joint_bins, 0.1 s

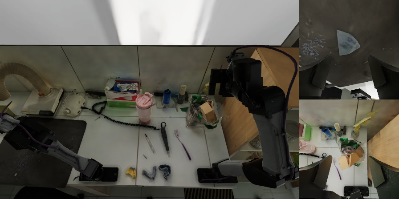R joints 20 76 116 -76 17 11, 276 -254 424, 83 -1 -55, 0 -100 1, 87. L joints 68 125 103 -56 2 11, 165 713 61, 11 17 -98, 83 -56 0, 86. Camera -159 34 956, 57 1 -82, 1 -100 -1

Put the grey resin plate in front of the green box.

128 128 128 128 128 128 255 128 129 129 128 127 127 255
